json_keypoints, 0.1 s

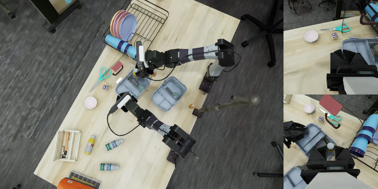R 431 -42 147, 62 36 -69, 49 -87 -1, 24. L 460 131 93, 82 -25 -52, -29 -96 0, 4. Camera 239 257 1244, 9 -16 -98, -90 -45 -1
{"right": {"points": [356.5, -85.7, 230.2, 420.5, -23.1, 147.3, 442.3, -61.4, 146.9]}, "left": {"points": [361.5, 160.9, 154.7, 456.4, 119.6, 92.8, 463.4, 142.7, 92.8]}}

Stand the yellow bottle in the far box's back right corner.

{"right": {"points": [360.0, -86.2, 210.9, 428.1, -35.7, 125.4, 438.0, -53.1, 125.4]}, "left": {"points": [361.4, 160.6, 154.7, 456.9, 121.4, 92.8, 462.7, 140.5, 92.8]}}
